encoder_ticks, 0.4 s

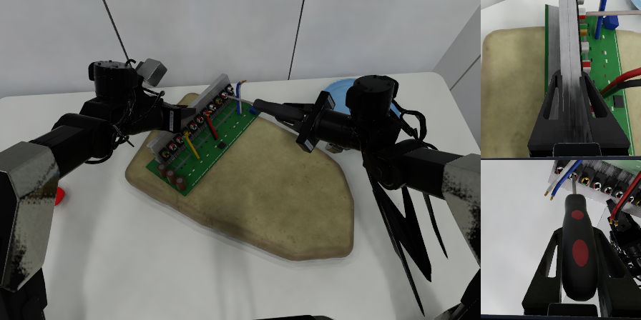R joints 18 109 -62 -25 28 147, 435 -108 144, 62 69 -36, -78 52 -34, 26. L joints -19 123 -91 3 -31 -3, 484 84 106, 49 -70 -52, -63 -70 34, 16. Camera 62 6 646, 48 -4 -88, -7 -100 0
2248,3289,1345,1767,2367,3723,26,1837,3451,1018,2080,1699,2018,16

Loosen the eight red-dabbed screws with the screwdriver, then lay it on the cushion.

2250,3291,1349,1756,2368,3145,0,1837,3457,1001,2109,1689,2021,0
